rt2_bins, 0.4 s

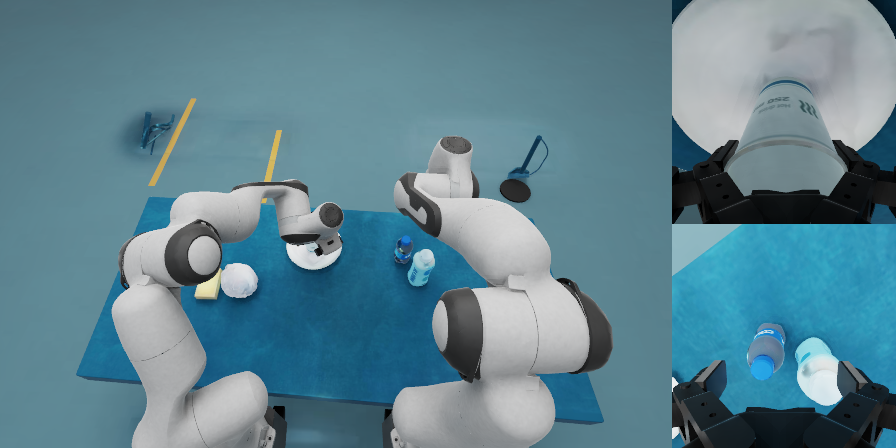R 544 -276 252, 8 -1 -100, -59 -80 -4, 85. L 602 83 66, 37 23 -90, -54 84 0, 71. Camera -84 -15 1134, 57 1 -82, 1 -100 -1

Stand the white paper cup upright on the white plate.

0 128 128 128 128 128 128 1 128 128 128 128 128 128 43
